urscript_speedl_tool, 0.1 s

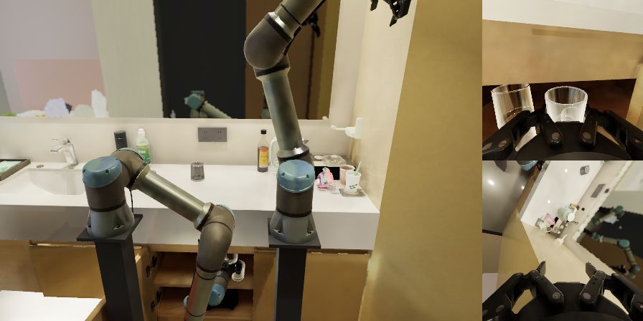R 478 -98 1136, 15 71 69, -52 -54 66, 88. L -52 1012 1279, 21 17 96, 98 0 -21, 71. Camera 1156, 0 35 94, 100 0 0

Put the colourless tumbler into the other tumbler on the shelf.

speedl(in_tool([0.000, 0.000, 0.000, 0.00, 0.00, 0.00]), a=5) # right
rq_move(0) # right
speedl(in_tool([0.006, 0.028, 0.054, 0.00, 0.00, 0.00]), a=5) # left
rq_move(109) # left
